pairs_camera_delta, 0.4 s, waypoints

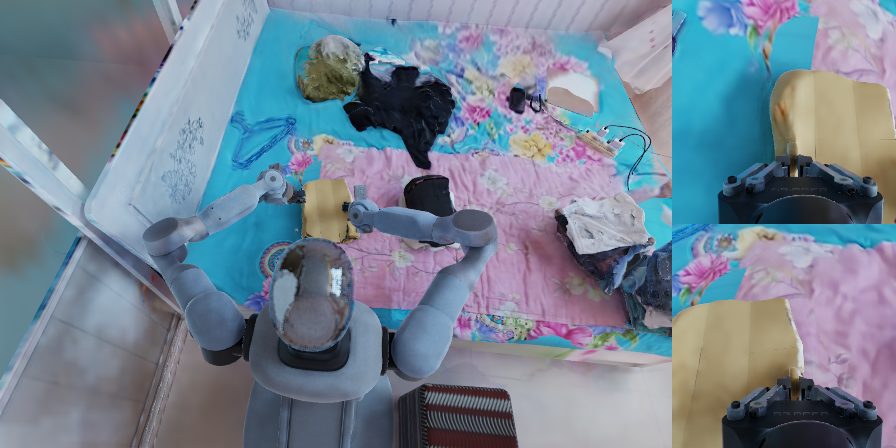R 58 -78 1439, -11 -15 98, 99 -3 10, 10. L -128 -89 1435, 28 13 95, 94 -24 -24, 10. Camera 1273, 2 -51 -86

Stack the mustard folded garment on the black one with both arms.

R: position x=+1 y=-2 z=-1 rotation rx=+0.2 ry=+0.2 rz=+0.0 grip=-10 | L: position x=+0 y=+0 z=+0 grip=-10
